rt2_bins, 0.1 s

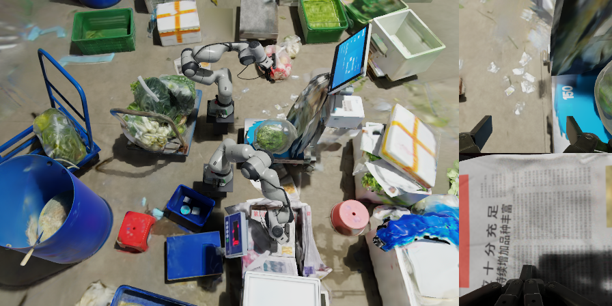R 374 -715 257, 9 19 -98, -4 -98 -20, 0. L 345 359 656, 43 2 -90, -2 -100 -3, 88. Camera 50 -1195 2413, 0 45 -89, 100 2 1

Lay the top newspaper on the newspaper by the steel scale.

0 128 134 139 128 129 128 211 128 128 128 128 128 128 0
